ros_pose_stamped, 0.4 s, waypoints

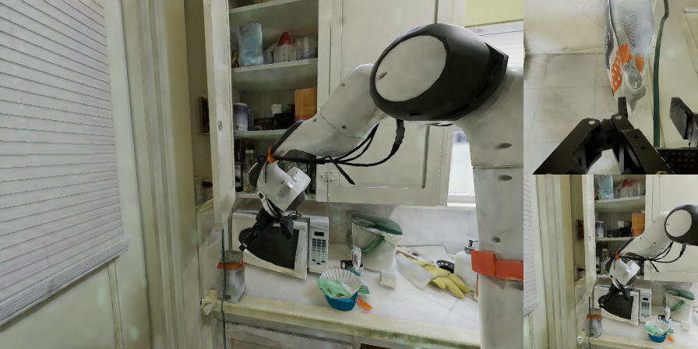R 627 80 213, 41 46 -79, -74 67 0, 46. Camera 14 369 550, 85 -51 -11, -52 -86 -1
pose: {position: {x: 0.6272, y: 0.0800, z: 0.2133}, orientation: {x: -0.382, y: 0.865, z: 0.134, w: 0.297}}
gripper: {position: 0.0456}

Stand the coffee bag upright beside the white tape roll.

pose: {position: {x: 0.6542, y: 0.1032, z: 0.1676}, orientation: {x: -0.379, y: 0.867, z: 0.132, w: 0.296}}
gripper: {position: 0.0460}
